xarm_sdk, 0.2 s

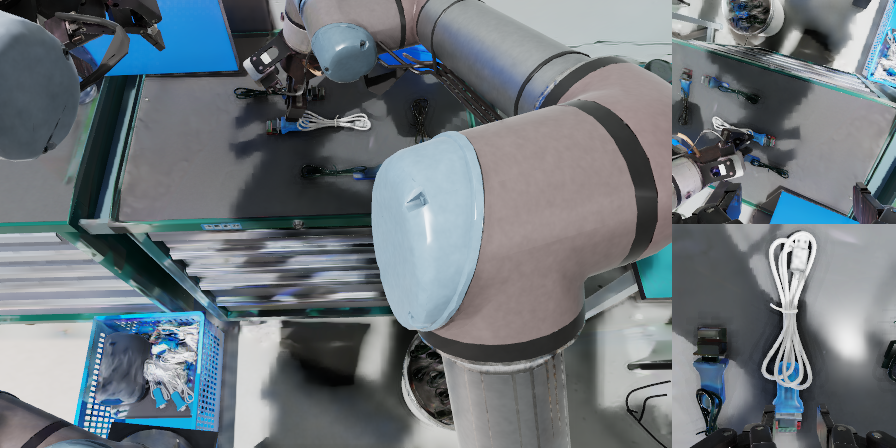R 641 174 66, -4 25 -97, -99 -15 0, 36. L 460 308 361, 36 -12 -92, -33 91 -25, 88. Camera 77 13 751, 43 7 -90, 9 -100 -4
right.set_servo_cartesian([641.0, 173.8, 65.8, 179.9, 14.8, -81.5])
right.set_gripper_position(350)
left.set_servo_cartesian([459.6, 307.8, 361.1, -164.7, 16.8, -155.3])
left.set_gripper_position(849)

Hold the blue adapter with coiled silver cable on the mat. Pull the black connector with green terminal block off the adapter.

right.set_servo_cartesian([640.7, 173.7, 65.9, 180.0, 14.8, -81.4])
right.set_gripper_position(352)
left.set_servo_cartesian([536.6, 277.5, 283.5, -160.0, 2.6, -135.7])
left.set_gripper_position(850)
